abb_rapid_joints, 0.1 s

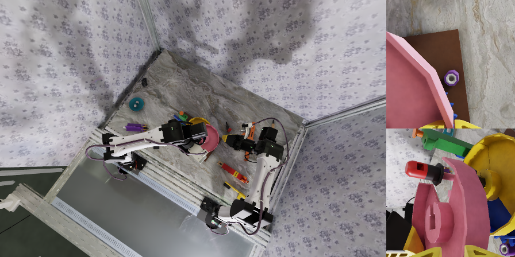R joints 5 109 101 -80 -67 -21, 347 -119 245, -7 92 -39, 40 -33 -85, 12. L joints -49 105 107 -76 17 56, 229 -19 212, -4 -39 -92, -97 25 -6, 3. Camera 168 -44 942, 20 11 -97, 50 -87 0
T_ROB_R: MoveAbsJ [4.6,109.0,100.7,-80.2,-67.3,-21.2], vmax, fine, tool0;
T_ROB_R: g_MoveTo 11.8;
T_ROB_L: MoveAbsJ [-49.0,104.9,106.9,-76.3,17.4,55.8], vmax, fine, tool0;
T_ROB_L: g_MoveTo 3.1;

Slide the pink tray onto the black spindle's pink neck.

T_ROB_R: g_MoveTo 11.6;
T_ROB_L: MoveAbsJ [-47.0,105.4,105.4,-77.7,20.0,58.3], vmax, fine, tool0;
T_ROB_L: g_MoveTo 0.0;
